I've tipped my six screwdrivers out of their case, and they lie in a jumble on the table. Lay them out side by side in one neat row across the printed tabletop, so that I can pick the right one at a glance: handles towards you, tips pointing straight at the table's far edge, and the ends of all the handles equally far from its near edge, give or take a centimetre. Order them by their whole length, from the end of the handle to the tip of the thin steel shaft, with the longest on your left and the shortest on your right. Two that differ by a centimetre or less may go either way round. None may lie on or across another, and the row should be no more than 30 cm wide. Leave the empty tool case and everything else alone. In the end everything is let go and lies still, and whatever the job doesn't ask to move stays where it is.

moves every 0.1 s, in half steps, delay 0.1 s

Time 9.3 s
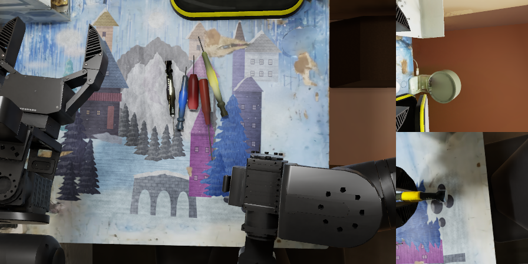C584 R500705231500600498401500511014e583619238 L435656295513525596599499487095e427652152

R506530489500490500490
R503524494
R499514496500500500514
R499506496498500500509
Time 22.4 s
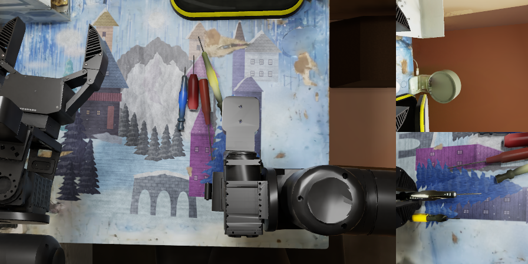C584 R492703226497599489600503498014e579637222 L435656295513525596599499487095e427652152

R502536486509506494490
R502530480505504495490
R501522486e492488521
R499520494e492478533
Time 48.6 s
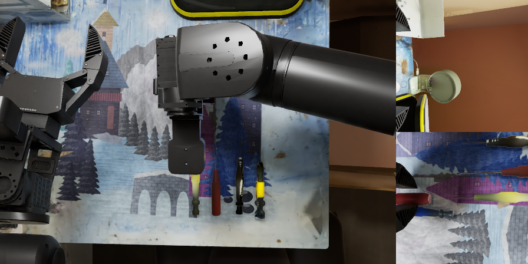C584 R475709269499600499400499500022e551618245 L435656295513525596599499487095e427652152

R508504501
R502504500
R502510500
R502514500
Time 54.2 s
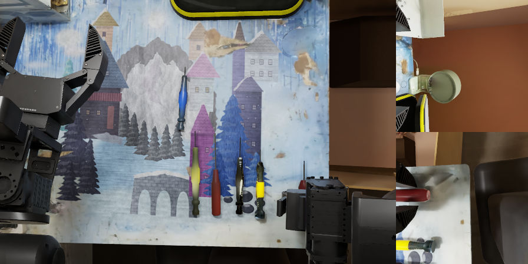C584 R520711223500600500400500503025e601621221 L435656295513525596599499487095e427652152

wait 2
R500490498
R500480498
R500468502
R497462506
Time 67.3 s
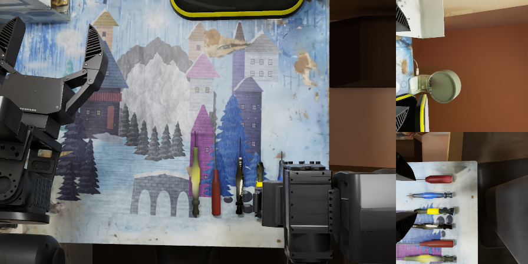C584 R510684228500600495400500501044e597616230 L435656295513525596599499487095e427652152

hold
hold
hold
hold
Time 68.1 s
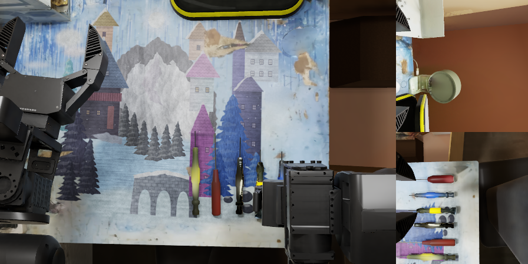C584 R510683229500600496400500501044e597614232 L435656295513525596599499487095e427652152

hold
hold
hold
hold
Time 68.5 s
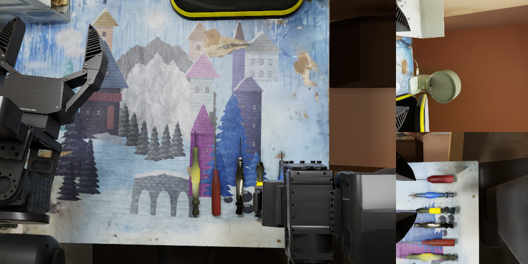C584 R510683229500600496400500501044e597614232 L435656295513525596599499487095e427652152

hold
hold
hold
hold
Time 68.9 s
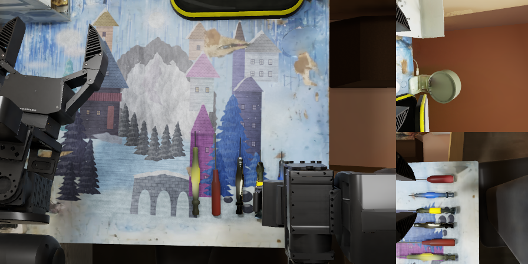C584 R510683229500600496400500501044e597614232 L435656295513525596599499487095e427652152

done
